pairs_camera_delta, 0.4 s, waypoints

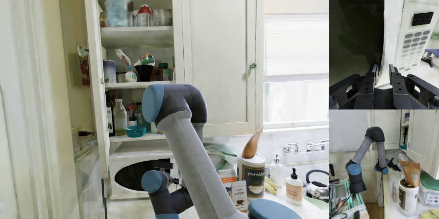R 26 376 845, 27 38 88, 96 -2 -28, 20. Camera 575, -4 -100 -8

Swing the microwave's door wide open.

position x=-6 y=+3 z=-34 rotation rx=+0.3 ry=+6.1 rz=+0.5 grip=-19
